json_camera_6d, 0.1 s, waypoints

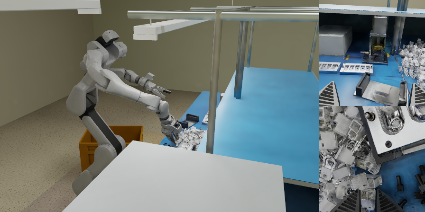R 101 219 1786, 29 66 70, -61 69 -40, 23. L 57 -85 2127, 87 45 -18, -34 30 -89, 119. Camera 848, 0 -94 -34
{"right": {"position": [0.101, 0.219, 1.786], "rotation": [0.740, 0.307, -0.599, -0.607, 0.688, -0.397], "gripper": 0.023}, "left": {"position": [0.057, -0.085, 2.127], "rotation": [0.346, -0.842, -0.414, -0.341, 0.299, -0.891], "gripper": 0.119}}

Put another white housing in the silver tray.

{"right": {"position": [0.104, 0.210, 1.777], "rotation": [0.742, 0.305, -0.597, -0.605, 0.689, -0.400], "gripper": 0.016}, "left": {"position": [0.057, -0.085, 2.127], "rotation": [0.346, -0.842, -0.414, -0.341, 0.299, -0.891], "gripper": 0.119}}
